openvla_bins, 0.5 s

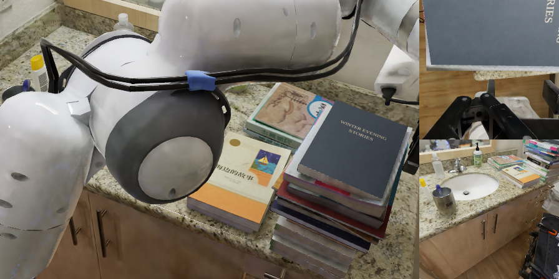R 351 31 795, -8 72 69, 48 -58 66, 60. Camera 813, 8 -72 -68

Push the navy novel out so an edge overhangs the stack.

128 128 129 128 128 128 173
